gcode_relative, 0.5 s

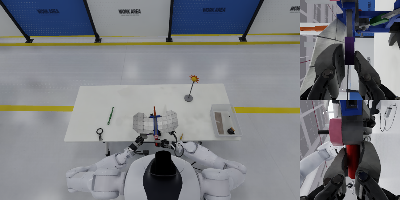R 315 20 154, 22 98 0, 1 0 -100, 19. L 368 100 152, 74 -67 5, 2 -4 -100, 13. Camera -94 26 1335, 55 3 -84, 2 -100 -3

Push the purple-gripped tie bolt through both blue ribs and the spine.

T1 G91 G1 X0.0 Y0.0 Z0.0 A0.0 B0.0 C0.0 S0.0
T2 G91 G1 X-0.3 Y-11.9 Z1.1 A0.0 B0.0 C0.0 S0.0
